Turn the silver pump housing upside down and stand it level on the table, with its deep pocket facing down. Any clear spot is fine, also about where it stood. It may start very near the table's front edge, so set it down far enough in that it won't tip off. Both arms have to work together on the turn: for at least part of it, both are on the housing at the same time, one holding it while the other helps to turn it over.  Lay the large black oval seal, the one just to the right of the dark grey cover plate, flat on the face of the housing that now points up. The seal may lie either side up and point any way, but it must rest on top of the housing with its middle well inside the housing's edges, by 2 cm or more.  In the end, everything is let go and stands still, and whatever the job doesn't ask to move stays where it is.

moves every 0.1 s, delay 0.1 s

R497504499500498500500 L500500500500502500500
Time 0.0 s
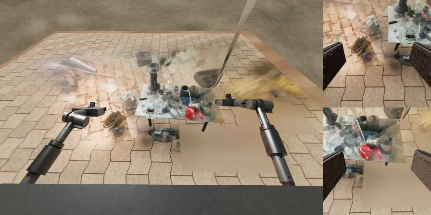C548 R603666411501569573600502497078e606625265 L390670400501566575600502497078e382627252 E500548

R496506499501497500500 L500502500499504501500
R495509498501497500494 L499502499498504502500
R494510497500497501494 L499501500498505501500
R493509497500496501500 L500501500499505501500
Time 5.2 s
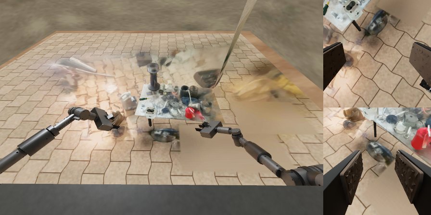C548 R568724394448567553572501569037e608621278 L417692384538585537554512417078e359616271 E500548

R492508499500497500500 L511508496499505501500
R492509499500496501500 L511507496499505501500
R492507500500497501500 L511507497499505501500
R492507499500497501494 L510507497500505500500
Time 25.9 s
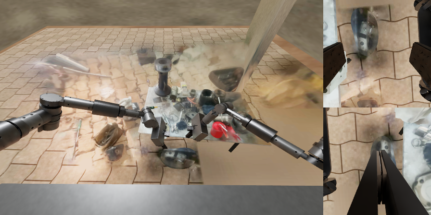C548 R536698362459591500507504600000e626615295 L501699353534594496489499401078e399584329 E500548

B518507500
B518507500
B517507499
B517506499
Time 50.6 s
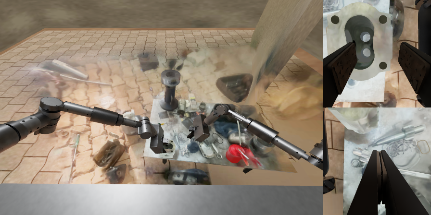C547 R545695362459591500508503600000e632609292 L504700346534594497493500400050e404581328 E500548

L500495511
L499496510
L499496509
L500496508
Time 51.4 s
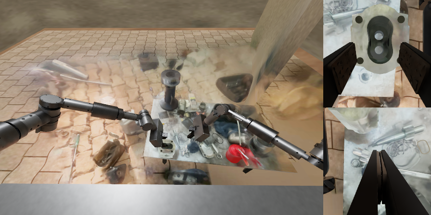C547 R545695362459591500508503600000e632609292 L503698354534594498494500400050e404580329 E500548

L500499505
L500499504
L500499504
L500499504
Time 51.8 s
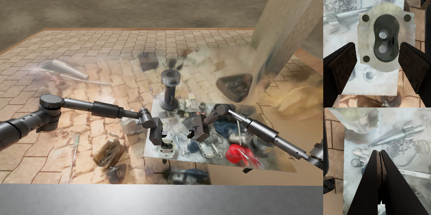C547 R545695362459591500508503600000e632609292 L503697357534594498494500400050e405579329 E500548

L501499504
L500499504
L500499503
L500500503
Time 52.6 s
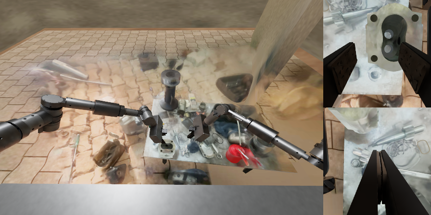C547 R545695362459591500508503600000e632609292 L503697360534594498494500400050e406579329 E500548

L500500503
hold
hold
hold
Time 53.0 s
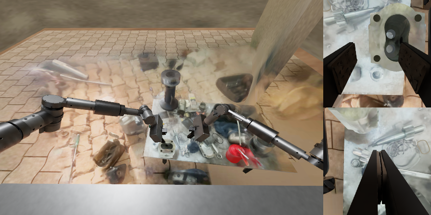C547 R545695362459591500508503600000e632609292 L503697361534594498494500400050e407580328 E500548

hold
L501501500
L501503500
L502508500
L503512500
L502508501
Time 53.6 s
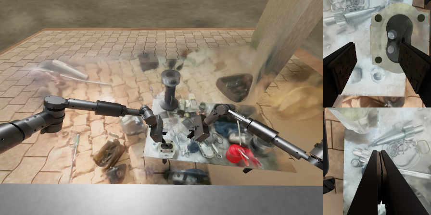C547 R545695362459591500508503600000e632609292 L504700361533594498494500400050e409581327 E500548

L503508500
L504512500
L504513499
L504511499
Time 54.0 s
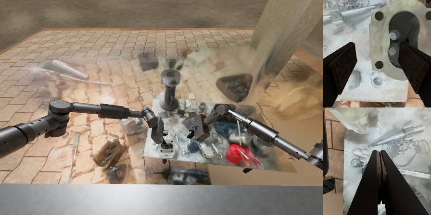C547 R545695362459591500508503600000e632609292 L505704361533594498494500400050e412584325 E500548

L503508499
L503507499
L503507499
L504508499
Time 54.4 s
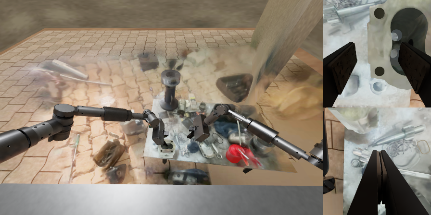C547 R545695362459591500508503600000e632609292 L506707361533594498494500400050e416586323 E500548

L503507499
L502506499
L502506499
L502505500
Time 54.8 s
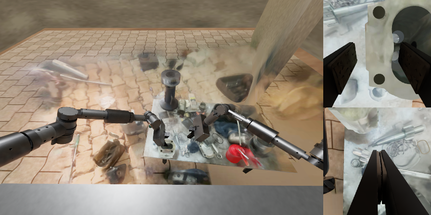C547 R545695362459591500508503600000e632609292 L507710361533594498494500400050e418588321 E500548

L502504500
L502503499
L502504499
L502504500
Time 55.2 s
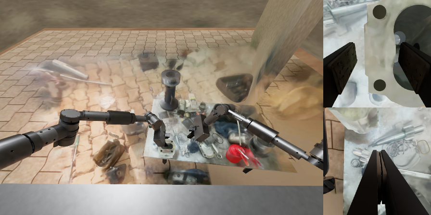C547 R545695362459591500508503600000e632609292 L508712361533594498494500400050e421589319 E500548

L502504499
L502504499
L502504500
L501504500
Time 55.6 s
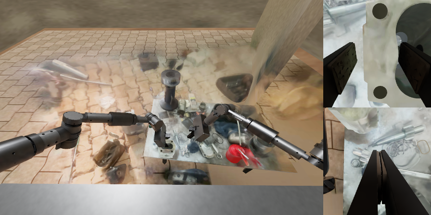C547 R545695362459591500508503600000e632609292 L509714361533594498494500400050e423590318 E500548

L502504499
L501502499
L501502499
L501503500
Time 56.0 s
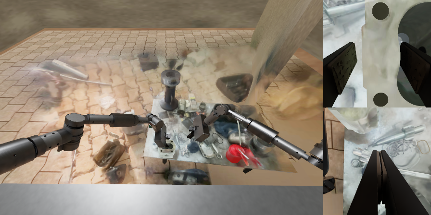C547 R545695362459591500508503600000e632609292 L509715361533594498494500400050e425591317 E500548

L501502499
hold
L500500500500500500460
L500500500500500500460
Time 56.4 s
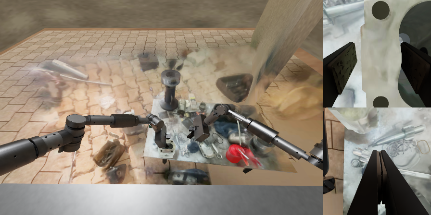C547 R545695362459591500508503600000e632609292 L509715361533594498494500400031e426591316 E500548

L500500500500500500469
L500500500500500500477
L500500500500500500477
L500500500500500500477
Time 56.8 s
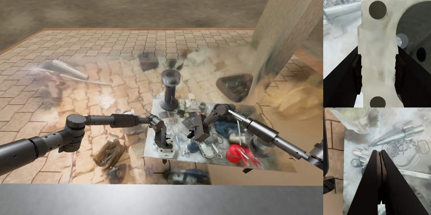C547 R545695362459591500508503600000e632609292 L509715361534594498493500400024e425591316 E500548

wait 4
R499501500 L500497501
R499502500 L500494502
R497506501 L500490504
R496509502 L501487505
R496508501 L501488506501499499490
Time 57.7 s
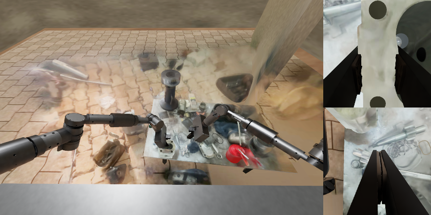C547 R544697361459591500508504600000e631610292 L509713361533594497493500400024e423590318 E500548

R495509501 L501490505503500499490
R494512502 L501491506504500500490
R494512502 L501491508505500500490
R495509501 L501492507504500499490
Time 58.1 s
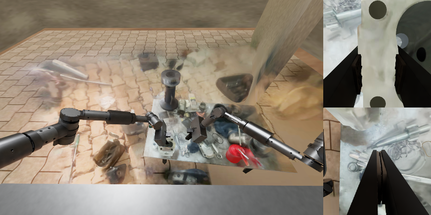C547 R542702362459591500508504600000e627611293 L509709363533594502493505400024e419587321 E500548

R495509501 L501493506505500499490
R494511502 L502494507507500500490
R493512502 L502494509508500500490
R495510502 L502495507506500499490
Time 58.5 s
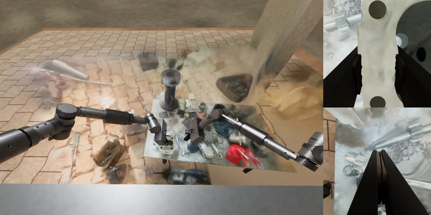C547 R540707363459591500508504600000e624612294 L510708365534593511493514401024e416585324 E500548

R493509501 L502495507506501499490
R490509501 L502495508508501499490
R490509502 L502494509509500499490
R493506501 L501495507506500500490
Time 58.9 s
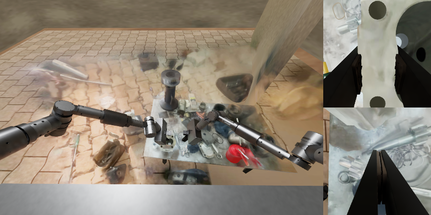C547 R537711364459591500508504600000e619612295 L510706368535591521493525403024e414584325 E500548

R491505501 L502496505506501500490
R488505501 L502495506508500499490
R486505501 L503495507509501499490
R491504501 L501497505506501500490
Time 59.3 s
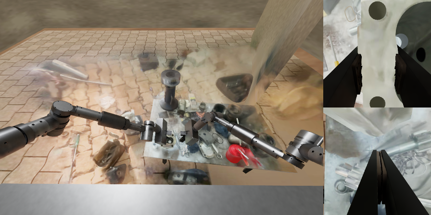C547 R532713364459591500508504600000e615613296 L510704371536588530493535407024e412585324 E500548

R491503500 L501496503508500499490
R487502501 L502495502512500499490
R491501501 L501498501508501500490
R493498501 L501499498509500499490
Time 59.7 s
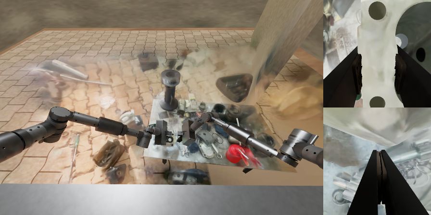C547 R528714365459591500508504600000e611612297 L510703372536584541492547412024e408590321 E500548

R493498502 L501497497514500498490
R493498502 L500499495515500499490
R494498501 L500500494515500499490
R497499502 L500500494515500499490
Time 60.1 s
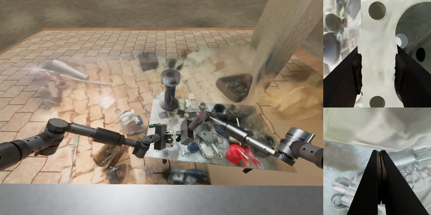C547 R527714366460592500508504600000e609612298 L510703371538572559494565424024e406598314 E500548

R499500501 L500500494515500499490
R499501501 L501500494515501499490
L501501494516501499490
R499501501 L501501494516500499490
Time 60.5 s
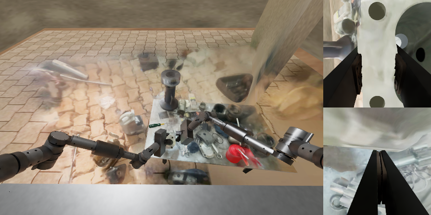C547 R527715366460592500509504600000e608612298 L510703369540556573494581441024e408606305 E500548

R500502501 L501501493515500499490
L501502494512500498490
R499501500 L501502495510500498490
R500502499 L501501496506500498539
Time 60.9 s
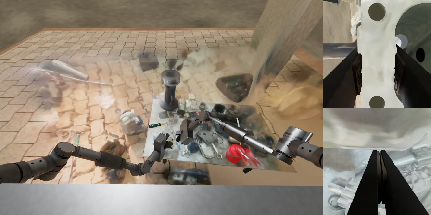C547 R527716367460592500509504600000e608612299 L510703367541539583494591460024e414610298 E500548

R500502497 L501501497503499498539
R501503495 L501502497502500500527
R503504494 L501503495
R504505494 L500505495
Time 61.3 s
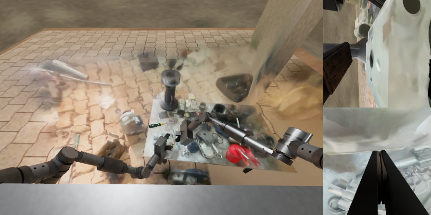C547 R526716365459591500508504600000e608612298 L511705365541537583496592461062e417611294 E500548

R504506494 L499507493
R503506493 L499507491
R503505493 L498506491
R503503496 L496504489
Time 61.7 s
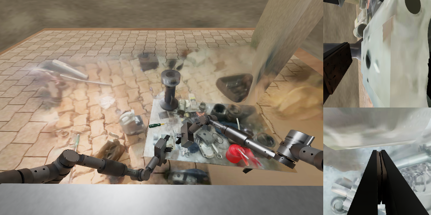C547 R527719362459591500508504600000e609614296 L511707363541536584497592462062e418612292 E500548

R502502498 L495503488
R501501498 L495503488
L497501492
L496500493
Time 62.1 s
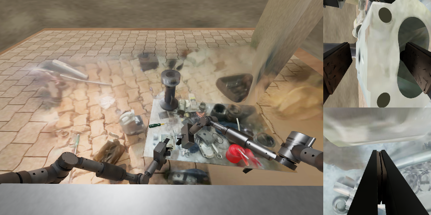C547 R528719361459591500508504600000e610614295 L510708357542536584497592462062e416613291 E500548

L494500490
L493500488
L493500488
L494500491
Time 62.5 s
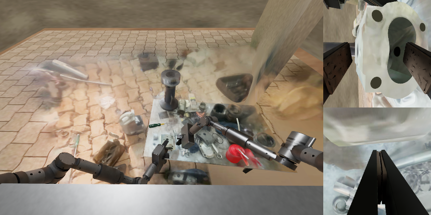C547 R528719361459591500508504600000e610614295 L507708353542536584497592462062e413614291 E500548

L495500491
L494499490
L494499490
L494499491
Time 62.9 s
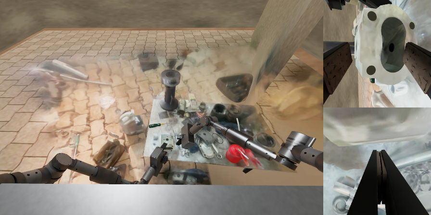C547 R528719361459591500508504600000e610614295 L505707349542536584497592462062e411615290 E500548

L495499492
L496500493
L496500494
L496499494
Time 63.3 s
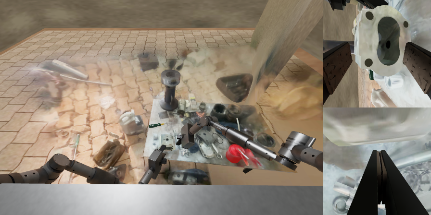C547 R528719361459591500508504600000e610614295 L503707345542536584497592462062e408615290 E500548

L497499495
L497499495
L497499496
L498500496
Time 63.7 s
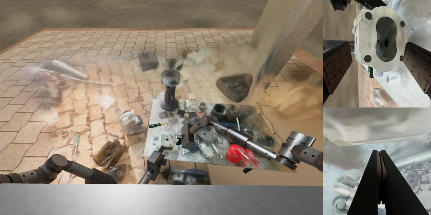C547 R528719361459591500508504600000e610614295 L502707343542536584497592462062e407615290 E500548

L498500496
L497499497
L498499497
L498500497
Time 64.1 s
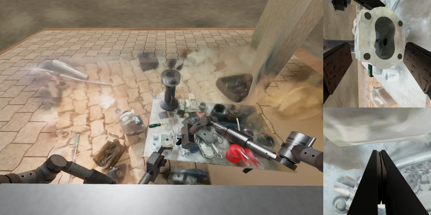C547 R528719361459591500508504600000e610614295 L501707342542536584497592462062e406615290 E500548

L498499497
L498499496
L498500497
L498500498
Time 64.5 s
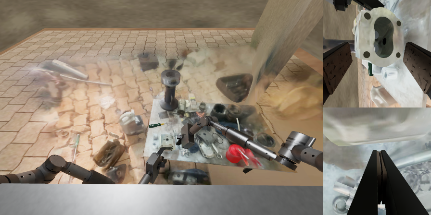C547 R528719361459591500508504600000e610614295 L500707340542536584497592462062e405616289 E500548

L498499498
L498499497
L498499498
hold
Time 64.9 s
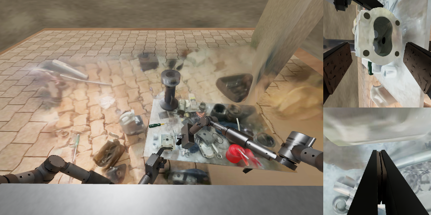C547 R528719361459591500508504600000e610614295 L500706339542536584497592462062e404616289 E500548

hold
hold
hold
R501500500 L498500501498500500460
L496500502496500500460
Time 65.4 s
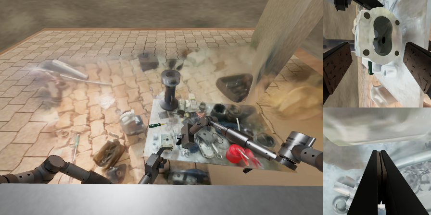C547 R528719361459591500508504600000e610614295 L499706339542537583497592461043e402615291 E500548

R501499500 L491499504492500500460
R503499500 L488499506489500500473
R503499500 L490498505491500500492
R502499500500499500500 L489499506491499500500
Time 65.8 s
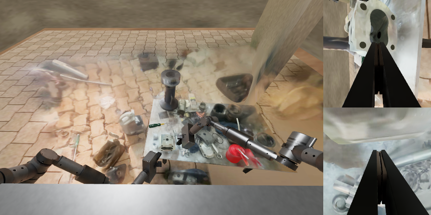C547 R529719361459591500508503600000e611614295 L495706340541547578497586449000e395612296 E500548

R502499500 L488500506489500500500
R502498500 L487500508488500500500
R502499500 L492499507493499500500
R502500501 L493500507493500500500
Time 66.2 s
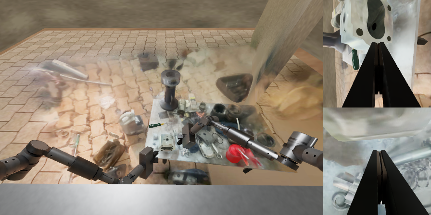C547 R530719362459591500507503600000e611614295 L490706343540558570497578437000e387607302 E500548

R502499502 L491502509489500500500
R501499502500499500500 L490500511488500500500
R501500501 L491502512488500500500
R501500502 L493503512489500500500
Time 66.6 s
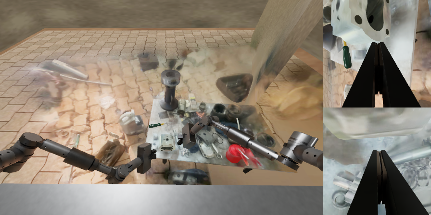C547 R530719362459591500506503600000e611614295 L487708346541570558496565424000e382602307 E500548

R500499503 L494502513489500500500
R500499502500499500500 L496501509493499500500
R500500502 L497500510493499500500
R500500502 L497503510489500500500
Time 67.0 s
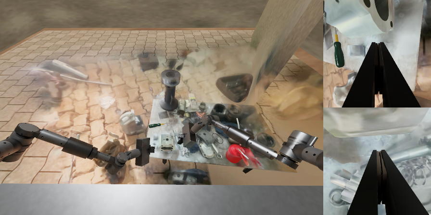C547 R531719363460591499506503600000e611613296 L485710349540578548497554416000e380596313 E500548

R499500502 L496503513488500499500
R500500502 L498501509493500499500
R500499502500499500500 L500502509493500500500
R500499502 L501505511489500500500
